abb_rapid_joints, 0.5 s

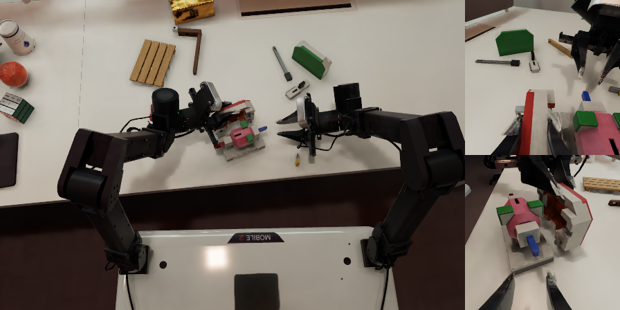R joints 10 109 51 0 -68 -58, 327 -84 65, 2 95 -32, 100 -2 1, 27. L joints -17 104 43 37 47 20, 372 57 93, 36 -89 -29, -92 -38 3, 24. Camera -36 55 902, 33 0 -95, -3 -100 -1
T_ROB_R: MoveAbsJ [10.1,109.4,51.2,0.5,-68.4,-58.2], vmax, fine, tool0;
T_ROB_R: g_MoveTo 26.8;
T_ROB_L: MoveAbsJ [-16.9,104.2,43.3,36.8,47.5,19.9], vmax, fine, tool0;
T_ROB_L: g_MoveTo 23.6;

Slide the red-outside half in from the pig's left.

T_ROB_R: g_MoveTo 28.2;
T_ROB_L: MoveAbsJ [-17.6,103.0,40.4,40.6,49.5,19.8], vmax, fine, tool0;
T_ROB_L: g_MoveTo 0.0;
